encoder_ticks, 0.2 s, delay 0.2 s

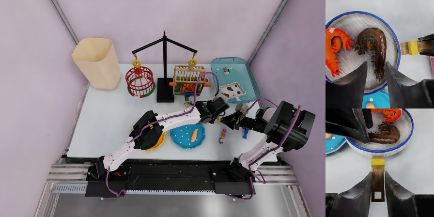R joints -34 104 46 -48 -73 -107, 276 -299 57, 47 84 -26, 87 -49 0, 17. L joints -65 144 126 -34 -19 -20, 298 -223 67, 56 -40 -73, -62 -78 -5, 27. Camera -123 9 849, 51 3 -86, 1 -100 -3
1665,3230,2566,1503,1214,827,17,1307,3684,3481,1660,1828,1825,27

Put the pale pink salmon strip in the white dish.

1665,3230,2566,1503,1214,827,0,1266,3513,3322,1658,1744,1692,28
